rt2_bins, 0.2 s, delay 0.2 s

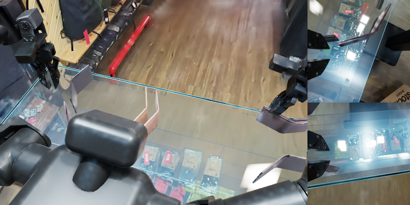R 535 -399 140, 0 21 -98, 100 -3 -1, 19. L 314 399 169, -18 -8 -98, -43 90 0, 19. Camera -121 -193 852, 57 23 -78, 38 -93 0

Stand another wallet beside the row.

0 130 115 128 118 128 117 207 128 128 128 128 128 128 206
